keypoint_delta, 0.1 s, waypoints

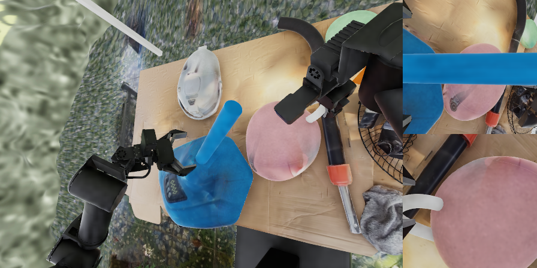R 0 580 166, -17 98 -12, -62 -1 79, 43. L -353 504 66, 60 78 19, 38 -6 -92, 105. Camera 708, -54 82 19, 84 54 0

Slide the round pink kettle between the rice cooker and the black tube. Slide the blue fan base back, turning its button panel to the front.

R497519499497500502503501495 L519522508498496507511499485
